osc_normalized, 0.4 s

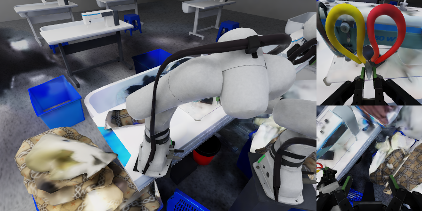R 348 -335 377, 45 0 -89, 0 -100 0, 86. L 354 -32 113, 65 60 -47, 72 -69 12, 17. Camera -525 168 739, 75 15 -64, 20 -98 0

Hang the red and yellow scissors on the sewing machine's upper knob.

[0.000, 0.000, 0.000, 0.000, 0.000, 0.000, -1.00, -0.002, 0.076, -0.065, 0.018, 0.022, 0.054, 1.00]
